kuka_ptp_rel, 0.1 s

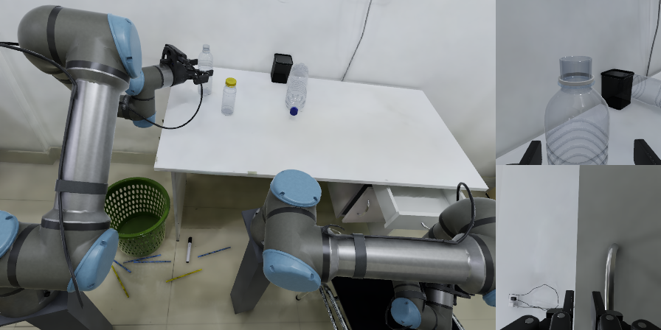R joints -202 -167 -97 -23 205 -13, -121 -888 669, 78 -48 39, 39 -9 -91, 18. L joints -107 -145 -95 45 49 10, 641 -220 849, 50 -85 -16, -87 -50 -1, 81. Camera -332 0 1478, 58 -29 -76, -28 -95 15

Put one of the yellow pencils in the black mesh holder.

R: GRIP(17.8)
L: PTP_REL {A1 0.42, A2 0.44, A3 -1.02, A4 0.48, A5 -0.41, A6 0.14}
L: GRIP(80.4)
